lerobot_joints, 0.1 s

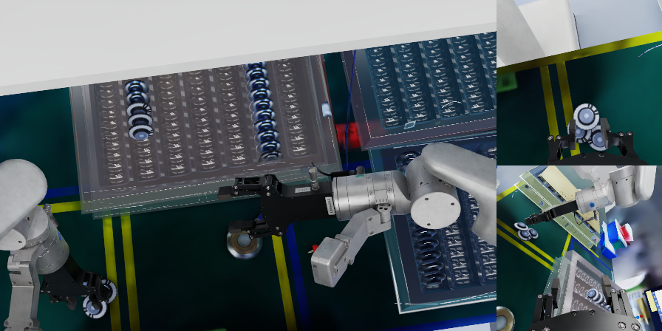R joints 32 54 -68 -110 -1 -24 20, 295 50 193, 5 97 -24, 67 15 72, 53. L joints -88 62 126 -101 26 -61 -48, 207 299 56, -43 -8 -90, 11 98 -14, 32. Camera 170 49 1021, 22 -3 -98, -12 -99 0
{"right_j1.pos": 31.8, "right_j2.pos": 53.9, "right_j3.pos": -68.0, "right_j4.pos": -109.6, "right_j5.pos": -0.9, "right_j6.pos": -24.2, "right_j7.pos": 19.6, "right_grip.pos": 75, "left_j1.pos": -88.0, "left_j2.pos": 62.0, "left_j3.pos": 126.4, "left_j4.pos": -101.2, "left_j5.pos": 26.4, "left_j6.pos": -61.3, "left_j7.pos": -47.6, "left_grip.pos": 45}

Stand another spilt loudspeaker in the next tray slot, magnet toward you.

{"right_j1.pos": 31.8, "right_j2.pos": 53.9, "right_j3.pos": -68.0, "right_j4.pos": -109.6, "right_j5.pos": -0.9, "right_j6.pos": -24.2, "right_j7.pos": 19.6, "right_grip.pos": 75, "left_j1.pos": -85.8, "left_j2.pos": 61.8, "left_j3.pos": 125.9, "left_j4.pos": -100.9, "left_j5.pos": 29.0, "left_j6.pos": -60.1, "left_j7.pos": -45.9, "left_grip.pos": 46}
